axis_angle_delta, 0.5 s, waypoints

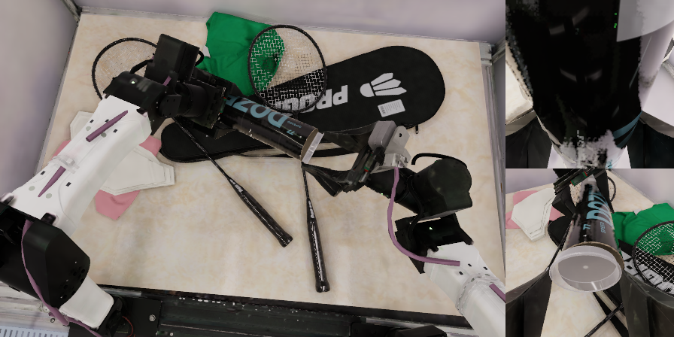R 343 -79 216, 42 91 -2, 91 -42 -2, 65. L 438 89 145, 38 -40 -83, 83 -25 50, 62. Camera 154 23 771, 25 2 -97, 10 -99 0

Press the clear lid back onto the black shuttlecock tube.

right position: 0.3 -0.1 -0.2; rotation: 0.23 -0.93 -0.27 2.2; gripper: 5.8
left position: 0.0 0.0 0.0; rotation: 0.39 0.92 0.00 0.1; gripper: 2.1
